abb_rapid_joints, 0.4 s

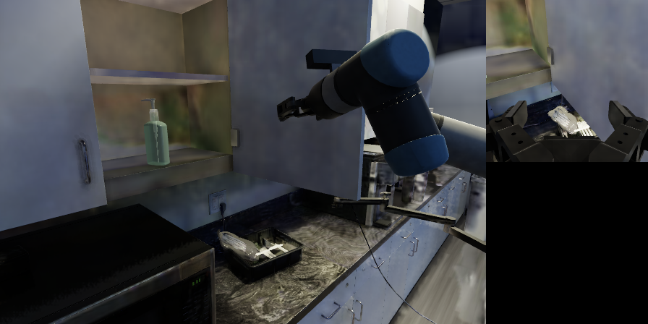R joints -192 -115 97 -134 -135 20, 377 -122 687, 46 -83 -32, -87 -49 0, 85. Camera 351 542 729, 23 -95 -22, -97 -24 0
MoveAbsJ [-192.0,-114.9,96.7,-134.4,-135.5,20.3], vmax, fine, tool0;
g_MoveTo 84.8;

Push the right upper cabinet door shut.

MoveAbsJ [-208.2,-129.7,103.3,-130.9,-127.2,14.4], vmax, fine, tool0;
